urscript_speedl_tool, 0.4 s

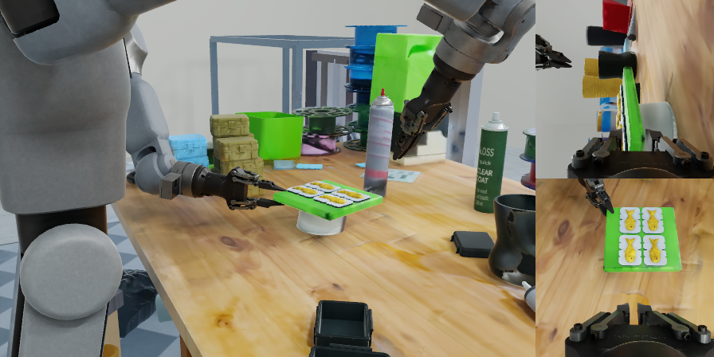R 225 218 921, -33 86 39, 77 0 64, 10. L 26 348 1092, 94 9 -33, -8 100 2, 29. Camera 413, 0 27 96, 100 1 0

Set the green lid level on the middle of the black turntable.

speedl(in_tool([0.000, 0.000, 0.000, 0.00, 0.00, 0.00]), a=5) # right
rq_move(231) # right
speedl(in_tool([0.000, -0.001, -0.002, 0.01, 0.00, 0.01]), a=5) # left
rq_move(255) # left
